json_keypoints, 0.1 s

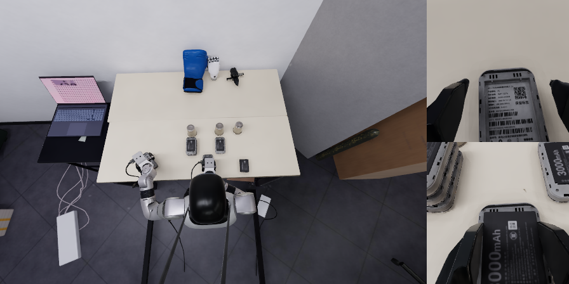R 256 5 27, 85 4 -53, -1 -100 -8, 48. L 280 373 69, 67 45 -58, 56 -83 0, 73. Camera 0 -15 1006, 35 -2 -94, -6 -100 0
{"right": {"points": [153.8, -0.1, 90.1, 256.0, 38.7, 29.9, 255.5, -29.5, 24.2]}, "left": {"points": [198.7, 318.6, 139.5, 305.5, 334.2, 69.5, 253.8, 411.3, 69.3]}}

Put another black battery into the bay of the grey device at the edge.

{"right": {"points": [150.7, -2.9, 89.8, 253.1, 30.5, 29.5, 252.7, -26.5, 24.5]}, "left": {"points": [198.7, 318.6, 139.5, 305.5, 334.2, 69.6, 253.9, 411.2, 69.4]}}
